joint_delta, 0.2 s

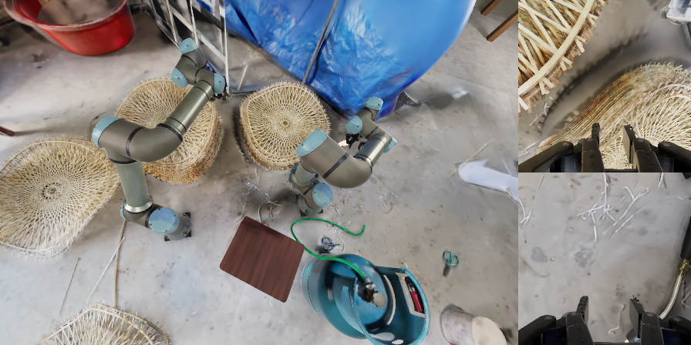R joints 32 -102 122 -112 -107 -34, 254 -684 208, -23 -16 -96, 36 90 -24, 46. L joints 59 -63 68 -105 -117 98, 626 32 300, -10 -46 -88, 78 -59 22, 28. Camera -199 73 1164, 36 -15 -92, -19 -98 9

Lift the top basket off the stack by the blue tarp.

R434461590467654526499 L485568446457458682501
